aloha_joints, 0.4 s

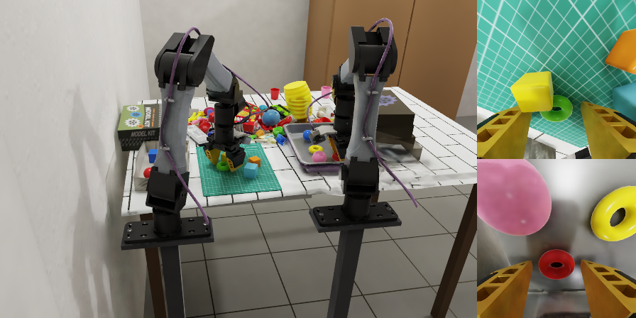R joints -12 103 61 -49 0 -100, 293 -297 19, 0 0 -100, 100 -4 0, 63. L joints -30 109 69 -51 0 17, 285 68 16, -1 1 -100, -73 -68 0, 64. Camera -756 165 603, 87 -12 -48, -13 -99 0
[-0.523, 1.902, 1.202, -0.883, -0.002, 0.305, 0.69, -0.216, 1.791, 1.065, -0.847, 0.007, -1.751, 0.67]

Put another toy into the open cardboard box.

[-0.523, 1.902, 1.202, -0.883, -0.002, 0.305, 0.00, -0.216, 1.791, 1.065, -0.847, 0.007, -1.751, 0.68]
